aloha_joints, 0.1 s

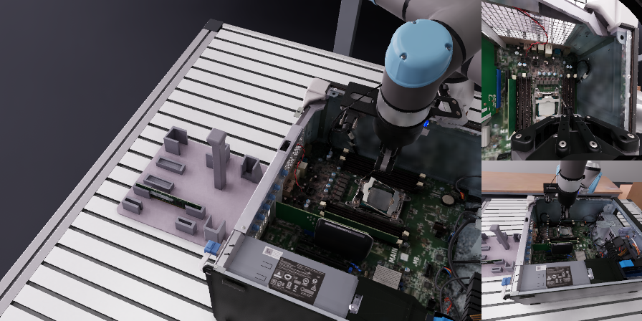R joints 62 -103 135 -110 -98 -117, 288 -42 103, -26 0 -96, -96 0 26, 4. Camera 950 -21 828, -58 -27 -77, -41 91 0
[1.079, -1.789, 2.364, -1.917, -1.702, -2.043, 0.05]

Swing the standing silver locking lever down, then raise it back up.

[1.028, -1.794, 2.347, -1.904, -1.718, -2.088, 0.00]
